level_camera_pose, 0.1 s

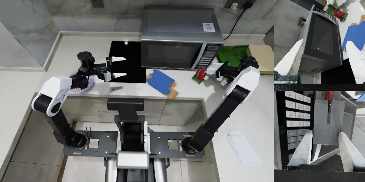R 444 715 569, -60 48 64, -73 0 -68, 49. L -85 595 480, 97 12 19, -1 88 -47, 77. Camera 888, -2 87 49, 100 2 0
R611679392440548564427500432049 L479649370597512519499588453077

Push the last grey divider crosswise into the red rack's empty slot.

R611683392440548564427500431039
